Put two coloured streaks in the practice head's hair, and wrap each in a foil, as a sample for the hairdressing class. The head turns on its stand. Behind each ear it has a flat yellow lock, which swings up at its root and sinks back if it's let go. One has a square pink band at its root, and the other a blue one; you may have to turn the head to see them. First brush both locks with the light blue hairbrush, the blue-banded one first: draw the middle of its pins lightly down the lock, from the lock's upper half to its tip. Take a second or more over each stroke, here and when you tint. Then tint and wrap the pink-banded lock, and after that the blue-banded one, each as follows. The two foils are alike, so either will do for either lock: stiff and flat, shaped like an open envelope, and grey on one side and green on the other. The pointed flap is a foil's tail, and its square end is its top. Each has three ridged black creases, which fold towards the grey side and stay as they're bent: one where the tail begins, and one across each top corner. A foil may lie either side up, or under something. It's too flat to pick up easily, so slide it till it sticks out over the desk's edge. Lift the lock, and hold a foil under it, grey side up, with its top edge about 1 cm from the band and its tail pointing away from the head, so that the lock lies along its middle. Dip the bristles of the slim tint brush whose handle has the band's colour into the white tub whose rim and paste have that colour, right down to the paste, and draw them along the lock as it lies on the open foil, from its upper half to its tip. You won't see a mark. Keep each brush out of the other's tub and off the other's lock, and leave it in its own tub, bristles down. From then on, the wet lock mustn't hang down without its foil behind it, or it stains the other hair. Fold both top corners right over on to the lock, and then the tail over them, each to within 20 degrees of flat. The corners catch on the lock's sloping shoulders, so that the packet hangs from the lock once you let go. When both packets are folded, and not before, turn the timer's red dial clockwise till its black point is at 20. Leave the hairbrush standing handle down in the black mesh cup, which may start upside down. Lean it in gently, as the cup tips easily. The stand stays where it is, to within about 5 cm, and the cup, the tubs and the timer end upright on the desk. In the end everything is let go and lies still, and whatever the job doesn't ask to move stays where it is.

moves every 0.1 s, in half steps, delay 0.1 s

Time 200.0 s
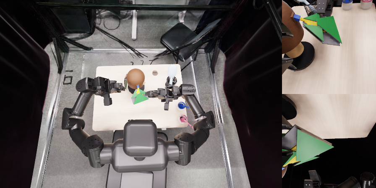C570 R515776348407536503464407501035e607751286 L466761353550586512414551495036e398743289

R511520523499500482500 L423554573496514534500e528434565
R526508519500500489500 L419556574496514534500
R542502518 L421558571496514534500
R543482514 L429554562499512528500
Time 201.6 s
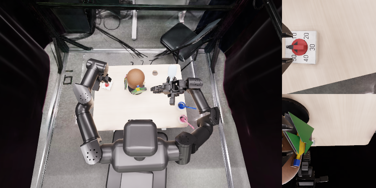C570 R525768353410544504456410501035e611742290 L429795382501600505404500527036e424711314

L494498500
L496500501
hold
hold
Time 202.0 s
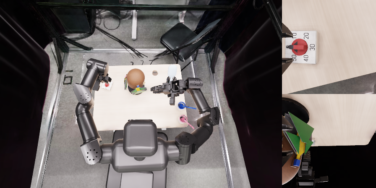C570 R525768353410544504456410501035e611742290 L428795382501600505404500527036e424711314

hold
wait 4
L501526501501500499492
L503554506501500499492
L503554500499498499494
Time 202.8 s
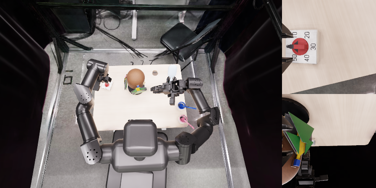C570 R525768353410544504456410501035e611742290 L428799383502600506404500527030e425713314

L501538499
L497526500
L497526500
L499516499500500500472
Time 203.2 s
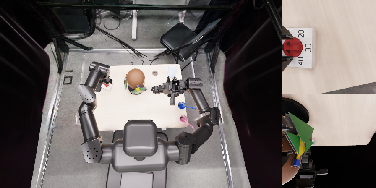C570 R525768353410544504456410501035e611742290 L429806384502600506404500526028e428717315

L499506499499500501472
L501500499500500500483
L501500499501500501491e496496498
L500502497500500500491
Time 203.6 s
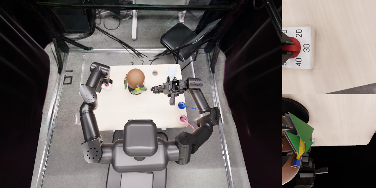C570 R525768353410544504456410501035e611742290 L428806383501600506403500526010e428717315

L499502499500502500491
hold
hold
hold
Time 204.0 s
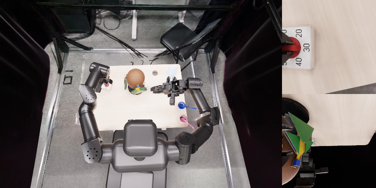C570 R525768353410544504456410501035e611742290 L428806383501600506404500527010e427717315

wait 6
L501504499499516501491
L501504499499532501491
L499504499499538501491
L500504497500540500491
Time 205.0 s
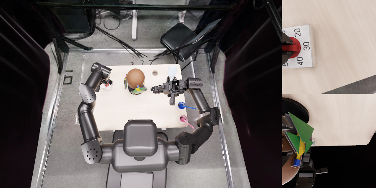C570 R525768353410544504456410501035e611742290 L429806384502600505408500540010e425715314

L500504497500540500491
L500502497499540501491
L500502497499540501491
L499502496499540501491
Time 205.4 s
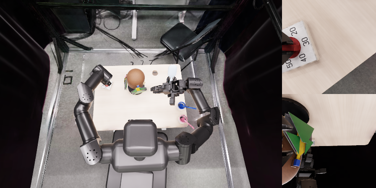C570 R525768353410544504456410501035e611742290 L429806384504600504426500568010e420712313

L499504496499538501491
L499504496500538500491
L499502496500538500491
L499502496499538501491
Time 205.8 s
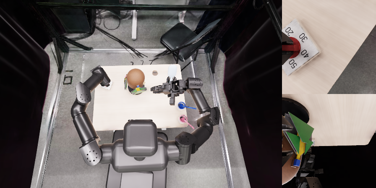C570 R525768353410544504456410501035e611742290 L429806384505600504445500584010e417710312

L499504496499538501491
L499504496499538501491
L499502496499538501491
L499502496500538500491
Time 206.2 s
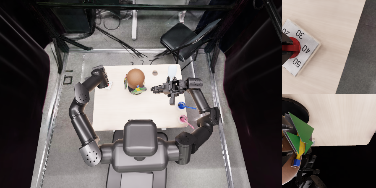C570 R525768353410544504456410501035e611742290 L429806384506600501475500597010e414708310

L499504496500538500491
L497504497499538501491
L497504497497538500491
L496504496497538500491
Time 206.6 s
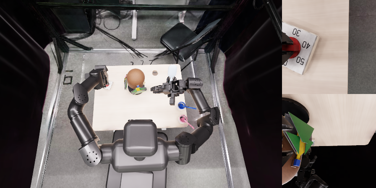C570 R525768353410544504456410501035e611742290 L429806384506600500504500600010e412708310

L496504498500538500491
L496504498500536500491
L496504498499536501491
L496504498499538501491
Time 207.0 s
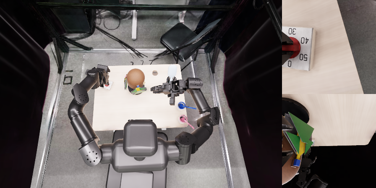C570 R525768353410544504456410501035e611742290 L429806384506600498532500595010e413710310

L496504498499536501491
L496504498500532500491
L496504498500528500491
L496504498499526501491
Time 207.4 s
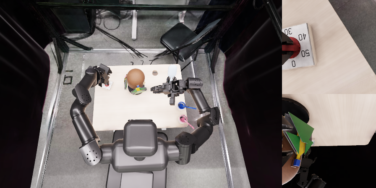C570 R525768353410544504456410501035e611742290 L429806383506600497555500584010e415714311

L496504498499526501491
L497504500499526501491
L497504500501514501491
L497506500
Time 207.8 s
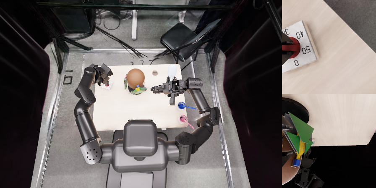C570 R525768353410544504456410501035e611742290 L429806384505600495567500574010e419717312

L496504498
L496504498
L500500500
hold
hold
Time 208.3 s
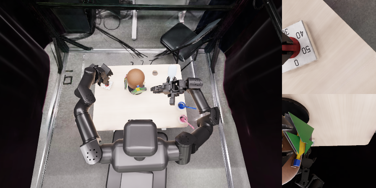C570 R525768353410544504456410501035e611742290 L429806384505600496568500574010e420718312

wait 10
L500502500500514500491
L500502500500526500491
L499502501501516499491
L497502503
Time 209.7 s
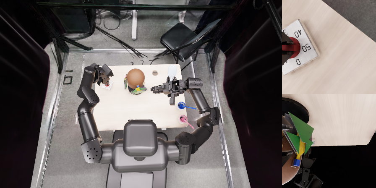C570 R525768353410544504456410501035e611742290 L429806383504600495576500565010e423721313

hold
hold
L500500500
hold
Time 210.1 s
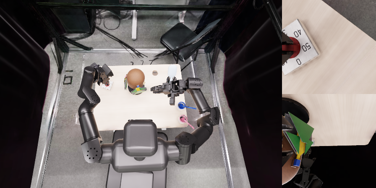C570 R525768353410544504456410501035e611742290 L429806384505600496576499565010e424722313

hold
hold
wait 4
L500500500500500500519
L500500500500500500519
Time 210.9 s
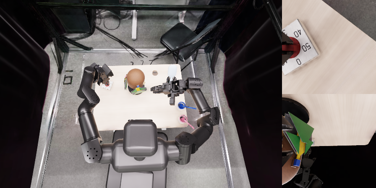C570 R525768353410544504456410501035e611742290 L429806384505600496576499565011e423722313

L500500500500500500515
L499500501500500500505
hold
hold
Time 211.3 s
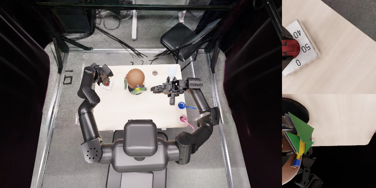C570 R525768353410544504456410501035e611742290 L429807383504600496576500565027e424722313

L504496502
R512488489 L503470500
R523476478 L499444496
R530472474 L499426482
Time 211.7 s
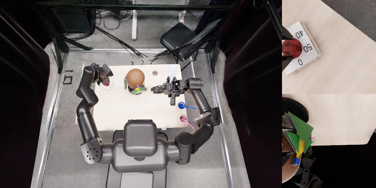C570 R527766352410543504457410501035e612741289 L429804383505600496575499566027e420717312

R529472473 L504424466
R529472473 L506422453
R528472471 L506422445
R528472471 L505430438
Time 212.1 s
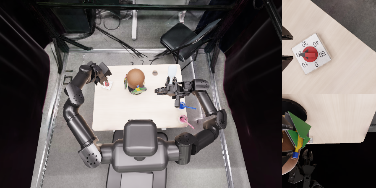C570 R533759347410543504457410501035e618736283 L428788376505600496575499566027e407699306

R529472473 L506438434e456426448
R516484485 L506448431e461436446
R504496493 L504454428
L503474456
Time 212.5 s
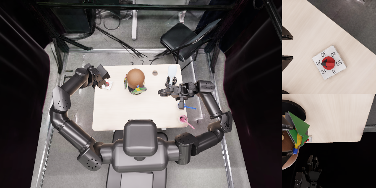C570 R537755343410544504456410501035e623732279 L429775361505600496575499566027e398686295

L503490486
hold
hold
hold
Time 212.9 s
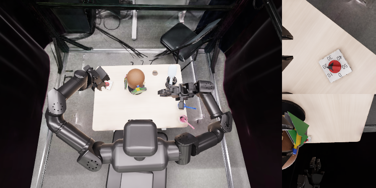C570 R537755342410544504456410501035e623732279 L429774359505600496576499565027e395683292

hold
hold
hold
hold
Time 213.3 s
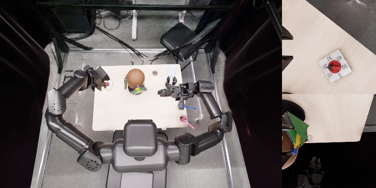C570 R537755342410544504456410501035e623732279 L429774359505600496576499565028e395683292

hold
hold
hold
hold
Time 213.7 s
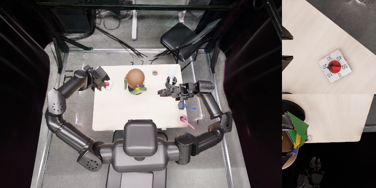C570 R537755342410544504456410501035e623732279 L429774359505600496576499565028e395683292

hold
hold
hold
hold
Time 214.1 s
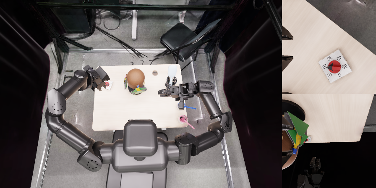C570 R537755342410544504456410501035e623732279 L429774359505600496576499565028e395683292

done
